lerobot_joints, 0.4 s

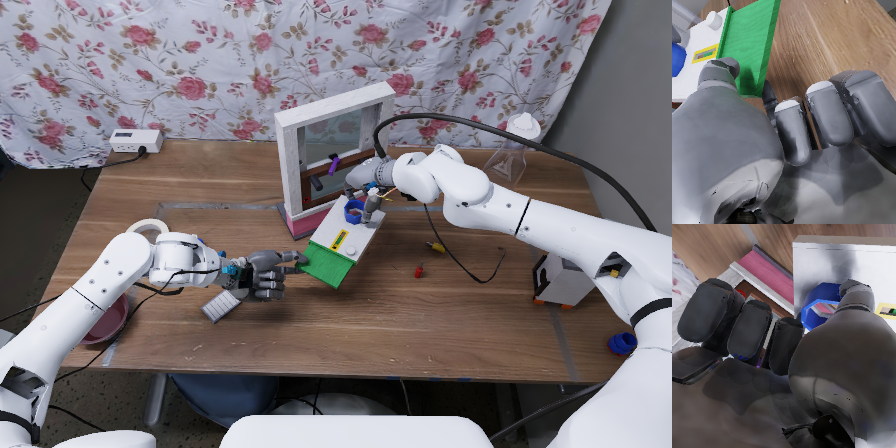R joints 24 -50 -88 -109 -16 -19 40, 589 -49 204, -5 -7 -100, -94 -33 7, 45, tips -43 -141 234, -40 -198 236, -13 -144 135, 8 -147 132, 29 -154 129. L joints 36 60 27 -113 -126 55 43, 463 76 174, 6 -100 -7, -4 6 -100, 28, tips -59 147 224, -59 183 225, -25 147 126, -5 153 128, 13 161 121. Camera -9 17 968, 59 -1 -81, 1 -100 2
{"right_j1.pos": 24.1, "right_j2.pos": -49.8, "right_j3.pos": -88.4, "right_j4.pos": -109.2, "right_j5.pos": -16.0, "right_j6.pos": -18.7, "right_j7.pos": 39.7, "right_grip.pos": 48, "right_thumb_x.pos": -42.8, "right_thumb_y.pos": -140.6, "right_thumb_z.pos": 234.5, "right_index_x.pos": -40.2, "right_index_y.pos": -198.0, "right_index_z.pos": 236.3, "right_middle_x.pos": -12.7, "right_middle_y.pos": -143.6, "right_middle_z.pos": 134.5, "right_ring_x.pos": 7.8, "right_ring_y.pos": -147.0, "right_ring_z.pos": 131.7, "right_little_x.pos": 28.6, "right_little_y.pos": -153.7, "right_little_z.pos": 128.9, "left_j1.pos": 35.7, "left_j2.pos": 59.8, "left_j3.pos": 26.7, "left_j4.pos": -112.6, "left_j5.pos": -126.0, "left_j6.pos": 55.5, "left_j7.pos": 43.2, "left_grip.pos": 29, "left_thumb_x.pos": -58.9, "left_thumb_y.pos": 146.9, "left_thumb_z.pos": 224.3, "left_index_x.pos": -59.3, "left_index_y.pos": 182.9, "left_index_z.pos": 224.9, "left_middle_x.pos": -24.9, "left_middle_y.pos": 147.3, "left_middle_z.pos": 126.0, "left_ring_x.pos": -5.1, "left_ring_y.pos": 153.5, "left_ring_z.pos": 128.1, "left_little_x.pos": 12.8, "left_little_y.pos": 160.8, "left_little_z.pos": 120.5}

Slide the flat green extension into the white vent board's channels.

{"right_j1.pos": 24.1, "right_j2.pos": -49.8, "right_j3.pos": -88.4, "right_j4.pos": -109.2, "right_j5.pos": -16.1, "right_j6.pos": -18.7, "right_j7.pos": 39.7, "right_grip.pos": 0, "right_thumb_x.pos": -42.8, "right_thumb_y.pos": -140.2, "right_thumb_z.pos": 234.6, "right_index_x.pos": -40.1, "right_index_y.pos": -197.6, "right_index_z.pos": 236.2, "right_middle_x.pos": -12.7, "right_middle_y.pos": -143.6, "right_middle_z.pos": 134.5, "right_ring_x.pos": 7.8, "right_ring_y.pos": -147.0, "right_ring_z.pos": 131.7, "right_little_x.pos": 28.6, "right_little_y.pos": -153.7, "right_little_z.pos": 128.9, "left_j1.pos": 38.3, "left_j2.pos": 60.0, "left_j3.pos": 25.3, "left_j4.pos": -113.5, "left_j5.pos": -123.0, "left_j6.pos": 54.8, "left_j7.pos": 39.3, "left_grip.pos": 31, "left_thumb_x.pos": -58.8, "left_thumb_y.pos": 147.1, "left_thumb_z.pos": 224.3, "left_index_x.pos": -59.2, "left_index_y.pos": 182.7, "left_index_z.pos": 224.9, "left_middle_x.pos": -24.9, "left_middle_y.pos": 147.3, "left_middle_z.pos": 126.0, "left_ring_x.pos": -5.1, "left_ring_y.pos": 153.5, "left_ring_z.pos": 128.1, "left_little_x.pos": 12.8, "left_little_y.pos": 160.8, "left_little_z.pos": 120.5}
